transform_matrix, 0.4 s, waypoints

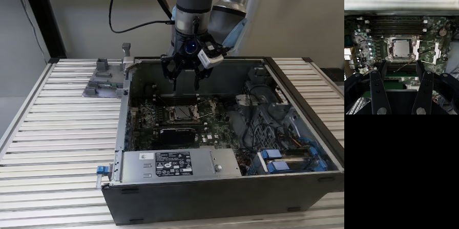R 46 316 137, 0 -1 -100, -100 1 0, 57. Camera 142 799 507, -9 -71 -70, -100 9 4
matrix: -0.011 -1.000 0.000 0.046 -1.000 0.011 -0.007 0.316 0.007 0.000 -1.000 0.137; gripper: 0.057

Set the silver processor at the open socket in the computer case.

matrix: -0.011 -1.000 0.001 0.046 -1.000 0.011 -0.003 0.315 0.003 -0.001 -1.000 0.193
